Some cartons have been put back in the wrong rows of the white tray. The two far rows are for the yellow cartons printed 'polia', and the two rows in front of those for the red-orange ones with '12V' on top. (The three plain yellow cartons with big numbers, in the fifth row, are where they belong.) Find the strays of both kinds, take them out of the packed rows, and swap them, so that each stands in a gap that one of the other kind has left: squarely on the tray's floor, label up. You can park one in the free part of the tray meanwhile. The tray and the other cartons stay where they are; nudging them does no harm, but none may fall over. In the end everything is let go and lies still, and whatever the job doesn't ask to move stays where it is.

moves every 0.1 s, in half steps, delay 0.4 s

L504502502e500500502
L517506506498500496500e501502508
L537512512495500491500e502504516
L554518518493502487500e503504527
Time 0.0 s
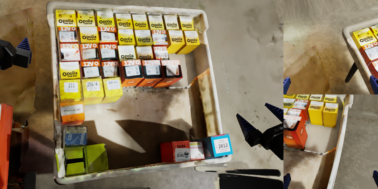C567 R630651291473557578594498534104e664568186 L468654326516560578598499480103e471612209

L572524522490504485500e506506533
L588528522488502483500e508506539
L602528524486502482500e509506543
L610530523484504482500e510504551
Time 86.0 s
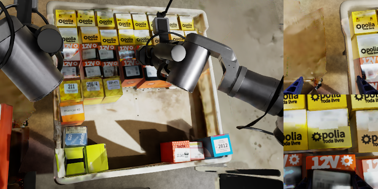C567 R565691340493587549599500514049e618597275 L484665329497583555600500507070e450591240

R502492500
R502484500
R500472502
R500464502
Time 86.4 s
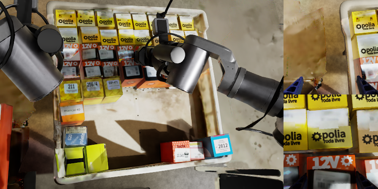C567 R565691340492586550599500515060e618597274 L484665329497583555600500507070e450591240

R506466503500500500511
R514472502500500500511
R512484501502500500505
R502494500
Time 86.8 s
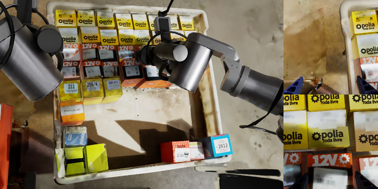C567 R566686340493587549599500514060e620596275 L484665329497583555600500507070e450591240

hold
hold
hold
R518496498498502502500e517500494
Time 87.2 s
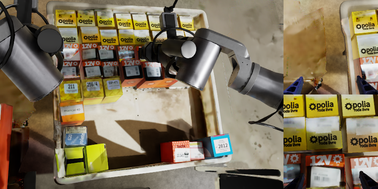C567 R567682340492586550599500515070e623594276 L484665329497583555600500507070e450591240

R563486491493506505500e557504476
R620468487491512505500e602502453
R661444486498514504500e626492432
R669422487504510500500e628478422
R647420484507504495500e603470427
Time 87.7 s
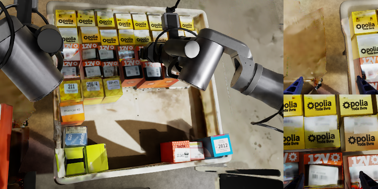C567 R573681339492587548599502513070e630594272 L484665329497583555600500507070e450591240

R590440490505500494500e562476453
R531474493e524490481
R502494498
hold
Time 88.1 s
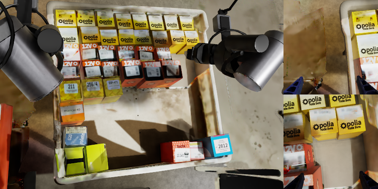C567 R603669337496587549600501507070e649592262 L484665329497583555600500507070e450591240

hold
hold
hold
hold
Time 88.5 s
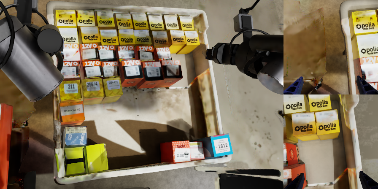C567 R611664336497587550600500507070e656589257 L484665329497583555600500507070e450591240

hold
hold
hold
hold
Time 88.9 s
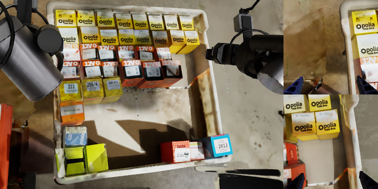C567 R611664336497587550600500507070e656589257 L484665329497583555600500507070e450591240

hold
hold
hold
hold
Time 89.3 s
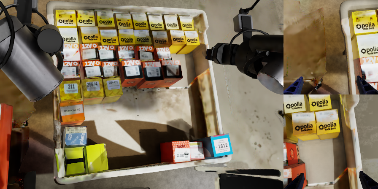C567 R611664336497587550600500507070e656589257 L484665329497583555600500507070e450591240

done
